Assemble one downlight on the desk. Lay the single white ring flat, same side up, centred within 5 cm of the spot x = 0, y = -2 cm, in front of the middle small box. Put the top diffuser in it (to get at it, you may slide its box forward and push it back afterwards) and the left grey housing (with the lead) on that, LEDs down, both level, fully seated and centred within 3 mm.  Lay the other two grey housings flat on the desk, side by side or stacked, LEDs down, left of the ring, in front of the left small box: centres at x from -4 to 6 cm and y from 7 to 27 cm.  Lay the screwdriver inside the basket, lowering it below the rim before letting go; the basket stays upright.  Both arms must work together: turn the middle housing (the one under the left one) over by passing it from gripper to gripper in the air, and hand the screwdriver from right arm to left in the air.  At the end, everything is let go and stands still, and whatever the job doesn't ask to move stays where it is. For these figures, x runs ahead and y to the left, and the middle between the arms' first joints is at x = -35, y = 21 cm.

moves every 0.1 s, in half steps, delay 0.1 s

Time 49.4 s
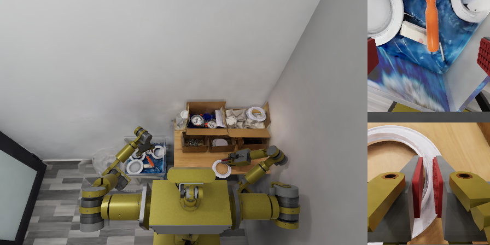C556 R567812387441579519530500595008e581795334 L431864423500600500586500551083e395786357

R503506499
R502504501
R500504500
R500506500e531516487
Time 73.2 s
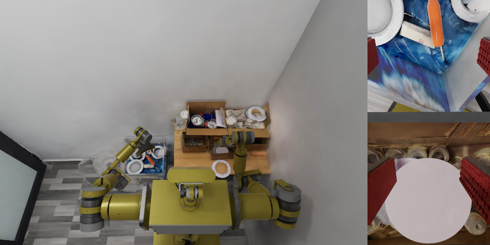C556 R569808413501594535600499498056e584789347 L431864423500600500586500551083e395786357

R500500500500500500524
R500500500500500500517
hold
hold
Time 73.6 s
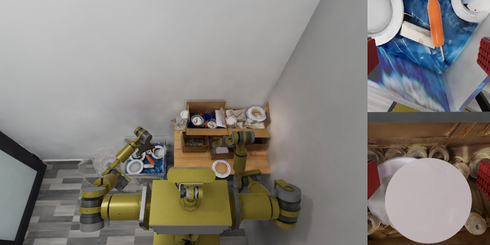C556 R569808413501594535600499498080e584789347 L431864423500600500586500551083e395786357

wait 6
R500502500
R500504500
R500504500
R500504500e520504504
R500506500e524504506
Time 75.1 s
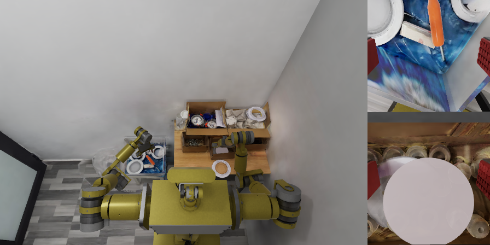C556 R568810413501594535600500498080e587790348 L431864423500600500586500551083e395786357

R500506500e518504503
R500506500e519502506
R502504501
R500504500
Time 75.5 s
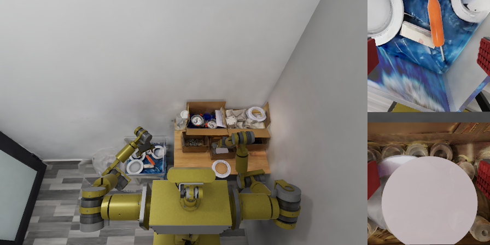C556 R568811413500593536600500498080e590791347 L431864423500600500586500551083e395786357

R500504500
hold
hold
hold
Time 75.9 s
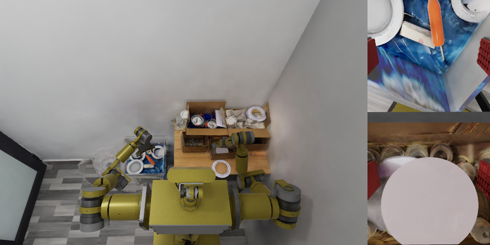C556 R568812413500593536600500498080e590791347 L431864423500600500586500551083e395786357

hold
hold
R500502500
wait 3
R499506502
R498506504
R500502500
R501498498
R501498498500498500487
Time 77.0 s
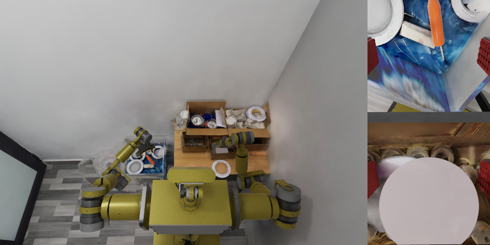C556 R568812414500593536600501498081e590792347 L431864423500600500586500551083e395786357

R500500500500498500487
R500500500500500500491
R500502500
R500498500500500500495
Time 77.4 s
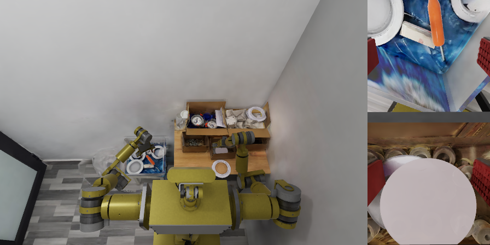C556 R568811413499593536600501498073e590791347 L431864423500600500586500551083e395786357

R500500500500500500495
R500500500500500500505
R500498500
R501496498
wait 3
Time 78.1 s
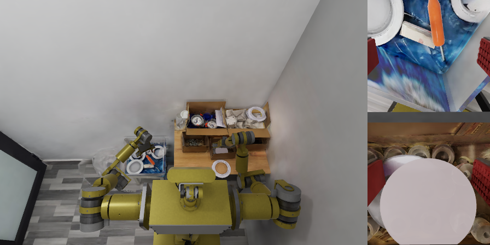C556 R568811413499593536600501498073e590791348 L431864423500600500586500551083e395786357

hold
R499466502511500500500
R499434502522500500500
R499420502513500499500
R500416500
R498410504
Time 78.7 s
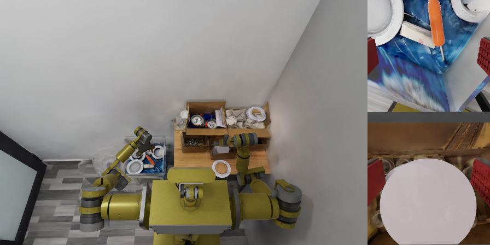C556 R568798412500590544600500498073e589787352 L431864423500600500586500551083e395786357

R498412504
R498450504
R500484506
hold
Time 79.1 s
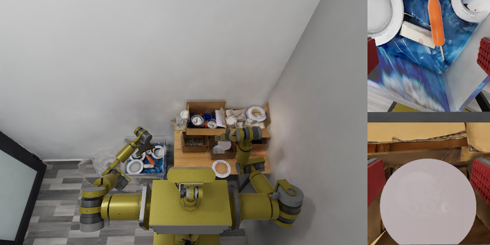C556 R568785413500590544600501498073e587776362 L431864423500600500586500551083e395786357

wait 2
R498498499502498501500e502500501
R491496496501496503500e506500502
R485494494501492503500e512498507
R478492491503488503500e518496510
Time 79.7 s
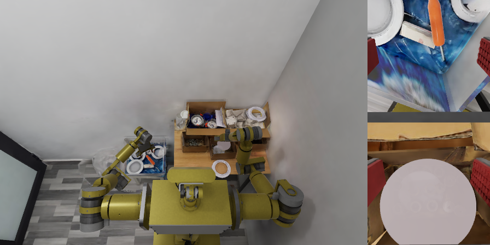C556 R566784412498590544600502501073e588776363 L431864423500600500586500551083e395786357

R476492486503488503500e521496511
R474492478503484503500e525494513
R475494472501482503500e531492515
R478498465499480502500e532492516
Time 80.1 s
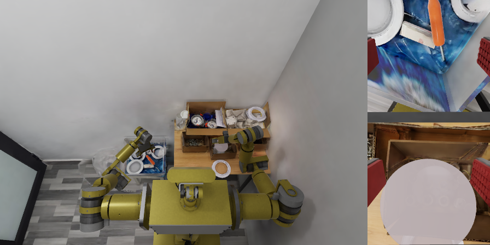C556 R560782408490589545599505512072e592775365 L431864423500600500586500551083e395786357

R483502458498480499500e533492514
R489504452496480498500e533490514
R497508451496480498500e536490513
R505510450495482496500e534490512
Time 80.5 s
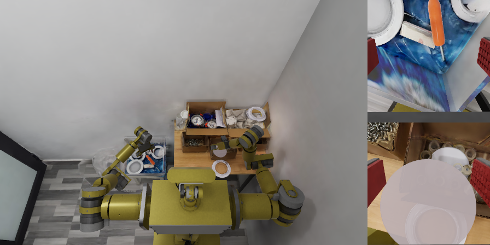C556 R557783399483590541596505528072e599773368 L431864423500600500586500551083e395786357

R514512452494484493500e530488512
R516512457494486493500e528490510
R517512459494488493500e525490508
R518512466494490493500e519492506
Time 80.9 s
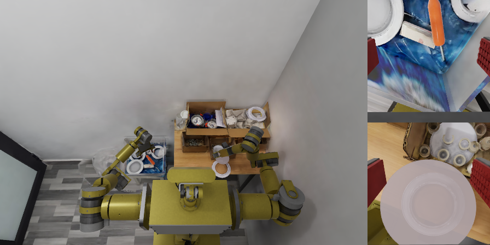C556 R559786388482592535592503539072e606771370 L431864423500600500586500551083e395786357

R514508476496492494500e514496504
R508504486e507496503
R503502497e504500500
hold
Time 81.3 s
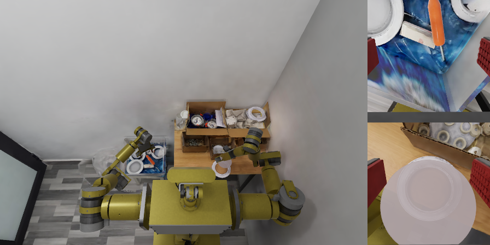C556 R562787383484593532590501543072e609770371 L431864423500600500586500551083e395786357

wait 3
R499512502497506501500e500512494
R500546506497522501500e506540474
R503582508497536501500e511566453
R510598502498542499500e513578438
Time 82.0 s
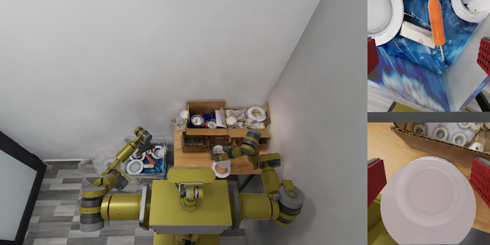C556 R562794385487594533595502532072e609775367 L431864423500600500586500551083e395786357

R514590497501538498500e511568437
R512558496501522498500e510544456
R506524496498508499500e503518482
R501506498
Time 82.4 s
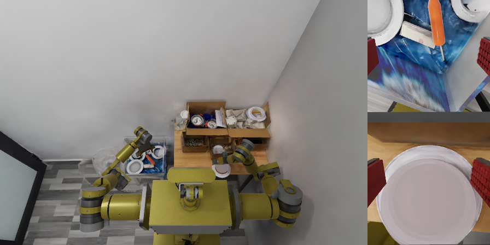C556 R564809385495594535599501511072e611787357 L431864423500600500586500551083e395786357

hold
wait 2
R500508500e501508492
R500524500e502522475
R498526499e502524470
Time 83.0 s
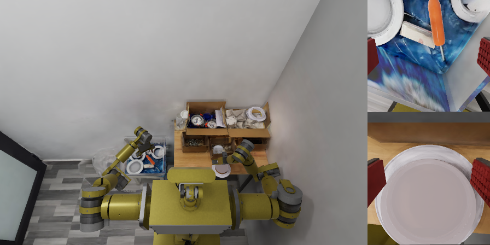C556 R564811385495594535599501510072e612788356 L431864423500600500586500551083e395786357

R499514497e500512485
hold
hold
hold
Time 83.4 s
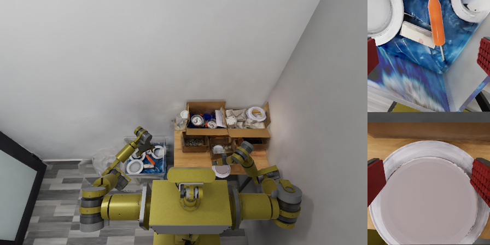C556 R564813385496594534600501510072e612791352 L431864423500600500586500551083e395786357

hold
R500500500500500500514
R500500500500500500511
R500500500501500498509
hold
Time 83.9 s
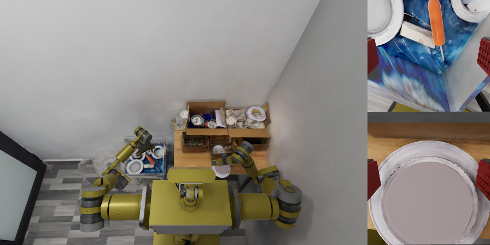C556 R564813385496594535600501510080e612791352 L431864423500600500586500551083e395786357

hold
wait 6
R501496524499504502500e501494509
R505486578498516499500e496474531
R512480611495524496500e489458547
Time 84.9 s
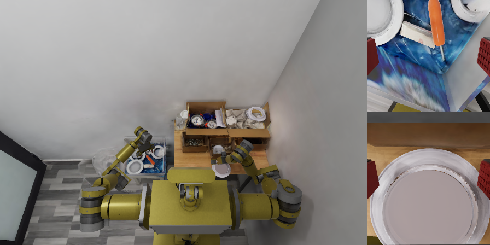C556 R564813389497594534600501506081e611790354 L431864423500600500586500551083e395786357

R513484588496518498500e491464537
R507494535498508499500e498486514
R501498507
hold
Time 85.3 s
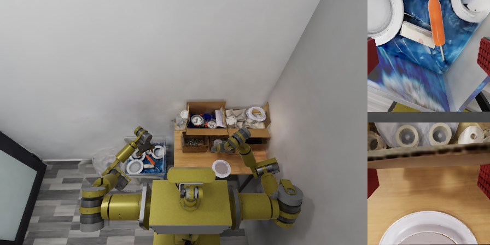C556 R566810404502594533600500496081e610784360 L431864423500600500586500551083e395786357

hold
hold
R489466495503486497500e487484516
R471394481513458490500e455444546
R464350468520440482500e431414562
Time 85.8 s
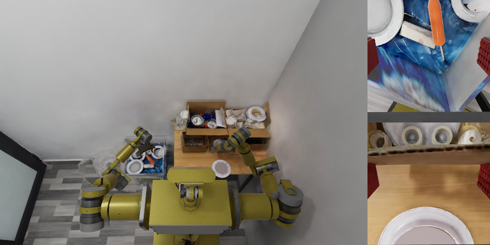C556 R565804402502594535600496505081e608781363 L431864423500600500586500551083e395786357

R473380471517452485500e441424547
R488448488509482495500e474464520
R496490498
hold
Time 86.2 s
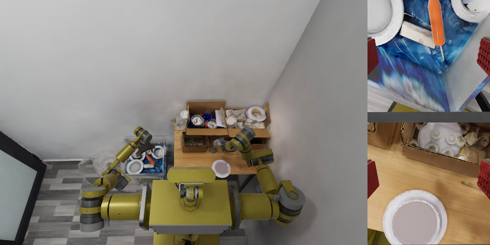C556 R561785398499590543595487530081e598769371 L431864423500600500586500551083e395786357

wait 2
R493496506499498502500e497498501
R474486522500494506500e489496500
R452472543501490513500e478494500
R437462563501486518500e470490498
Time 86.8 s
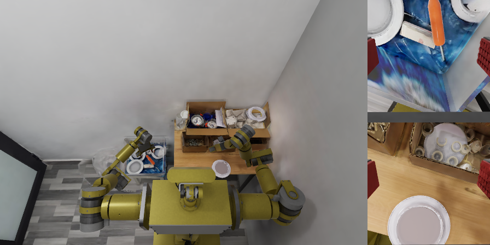C556 R556783401494590543594490533081e597768371 L431864423500600500586500551083e395786357

R428454579502484520500e462488497
R425450592504482521500e456486497
R429454598508480518500e453484493
R435462605508480516500e452484491
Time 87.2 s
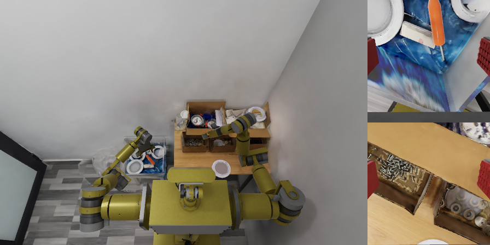C556 R541773420475586544589502546081e588766370 L431864423500600500586500551083e395786357

R442480604507480514500e450482490
R447496597507480509500e453482489
R451510586507480503500e455480488
R455524572509480499500e462484488
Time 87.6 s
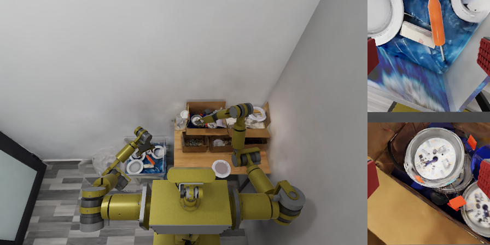C556 R529769443461580545580505560081e578762368 L431864423500600500586500551083e395786357

R455530555507480499500e466486488
R460532540503482497500e472486490
R468528524503486497500e479490493
R482518512503492499500e487496495
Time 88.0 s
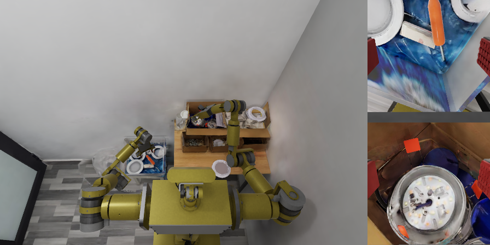C556 R521775455457579544571500570081e572759366 L431864423500600500586500551083e395786357

R492506503e496498498
hold
hold
hold
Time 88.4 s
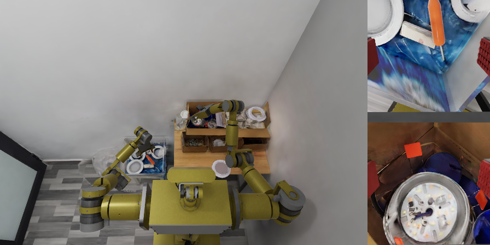C556 R519777456456579543569500572081e570759365 L431864423500600500586500551083e395786357

hold
R493520506e499506497
R480554518e498516490
R478562517498498499500e496518488
R489532506e498508495
R498508499
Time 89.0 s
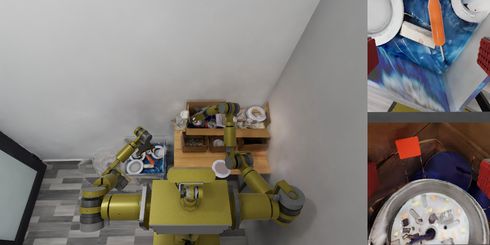C556 R516786459456579542569500572081e570761364 L431864423500600500586500551083e395786357

hold
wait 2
R509500493e500510496
R526500478e503522488
R528500475e504526486
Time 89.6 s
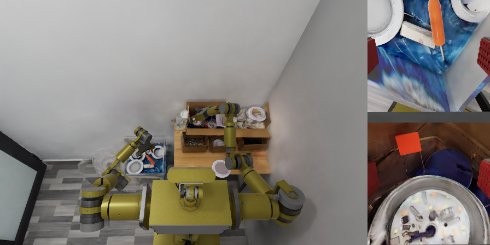C556 R517785458455579542569500573081e570762363 L431864423500600500586500551083e395786357

R514500488e501514492
R503500497
hold
hold
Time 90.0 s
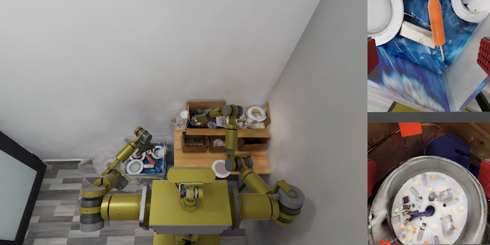C556 R520785455455579543569500572081e570764362 L431864423500600500586500551083e395786357

hold
R500500500500500500491
R500500500500500500491
R500500500500500500492
hold
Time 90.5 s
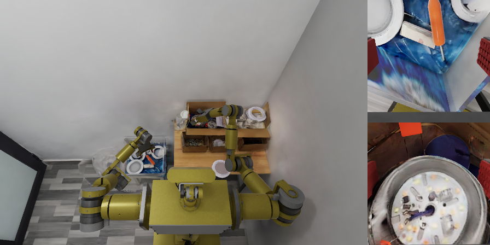C556 R520785455455579543569500572081e570764362 L431864423500600500586500551083e395786357

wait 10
R500474500505500504490e502502501
R499426497512500514490e504502502
R500418496514500514490e506502502
R501458498508500508490e502502501
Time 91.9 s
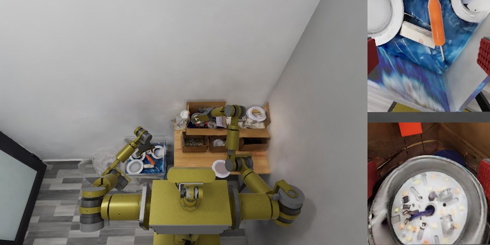C556 R520776455451574546569500573080e571765362 L431864423500600500586500551083e395786357

R502494501
hold
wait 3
R498490495502496501490e502500501
R495464481510488502490e504502502
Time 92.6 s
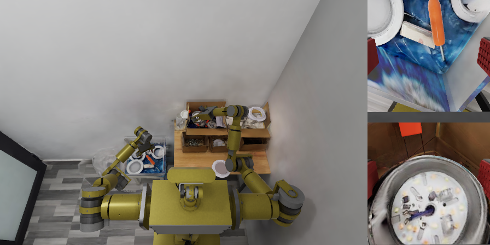C556 R520773454449572548568500573080e571765362 L431864423500600500586500551083e395786357

R492432462519476506490e510506502
R491410442528466505490e514508504
R494396420540458504490e516510502
R499392398547452502490e521512502
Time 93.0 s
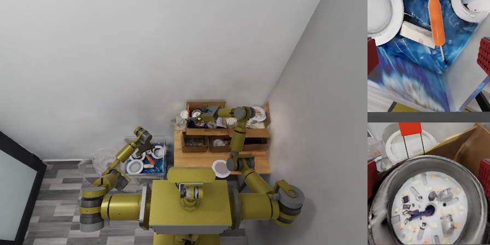C556 R518757444436561547551487585081e573766363 L431864423500600500586500551083e395786357

R507404379554450496490e522512505
R511420368560450490490e521512502
R515444365560452486490e521510502
R517468375556458484490e518510503
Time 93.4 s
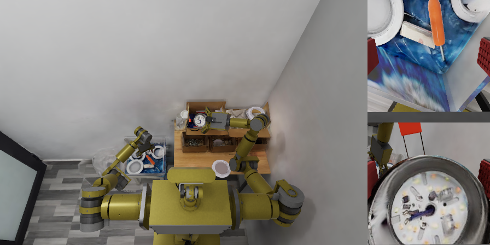C556 R518737417421546541514448585081e578768363 L431864423500600500586500551083e395786357

R518486395550466484490e516508502
R515500422538476486490e512506503
R510504456521486491490e508502501
R504502486506494496490e504498502
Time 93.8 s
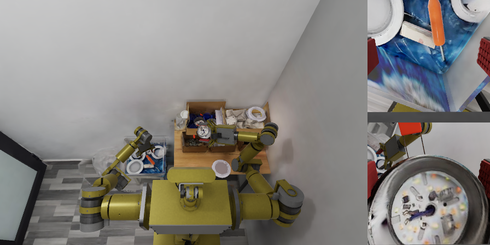C556 R521734396417542536488423563081e581770364 L431864423500600500586500551083e395786357

hold
hold
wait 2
L504500500499502497500e501498503
L518494499497502492500e498494506
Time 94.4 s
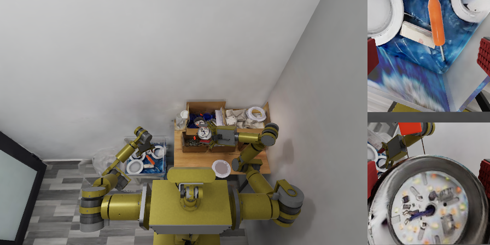C556 R522735395417543535487423562081e581770364 L431864423501600500586499551083e395785357

L533486499497504486500e492490510
L547478496496508479500e487486510
L561466495494508472500e486482514
L574452494494508467500e483480515
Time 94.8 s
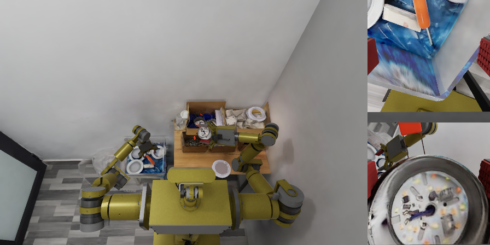C556 R522735395417543535487423562081e581770364 L440861421514599496587490547083e393784359

L580438494496510464500e480476516
L587422495495512459500e478474517
L590406492497512455500e478472517
L588392491498512454500e474472515
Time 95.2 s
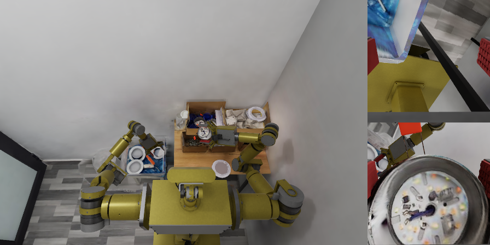C556 R522735395417543535487423562081e581770364 L460846419542590489584465541083e389779362

L582378491499512454500e476470516
L576368490501510457500e477470514
L567364489501510457500e479470513
L557368489502510460500e480472511
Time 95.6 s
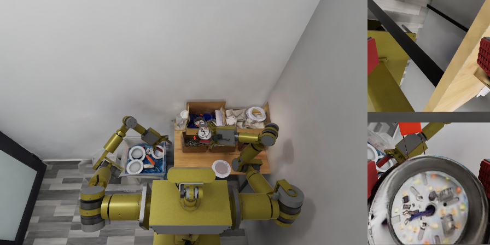C556 R522735395417543535487423562081e581770364 L478819417569570484571438535083e383773365

L545374491502508464500e481474509
L532388490502506468500e484478506
L524406490502504475500e487484505
L516430494501504483500e491486505
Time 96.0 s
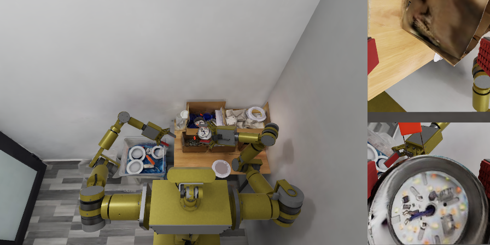C556 R522735395417543535487423562081e581770364 L487792414585549480553421530083e380768367

L508458497500502489500e497492503
L503484499e497498501
hold
hold
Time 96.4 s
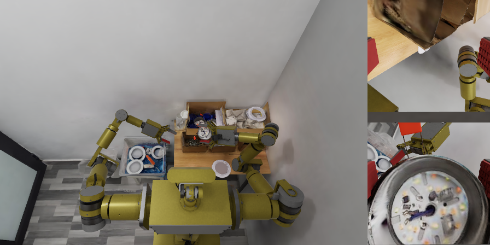C556 R522735395417543535487423562081e581770364 L489784414588544479548417529083e379766367

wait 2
L513492495500502496500e504502502
L552470480495504481500e515512500
L591440464489506463500e528524496
L614410454482504449500e537532494
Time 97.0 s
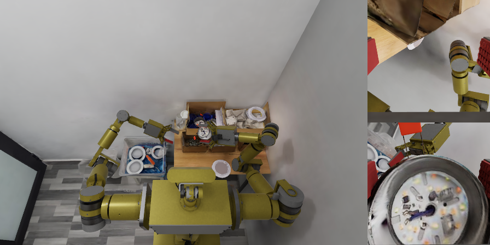C556 R522735395417543535487423562081e581770364 L496778411592533477539413530083e381768367

L616392460476500442500e543538490
L603386476472496443500e548538489
L586390492469492448500e546534489
L567412506470490457500e542532487
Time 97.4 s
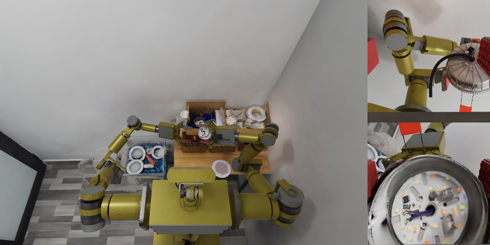C556 R522735395417543535487423562081e581770364 L520754405597488477500412547083e389775365

L544438514474492470500e533524488
L524466510483496484500e520514493
L510488502493498495500e506506496
hold
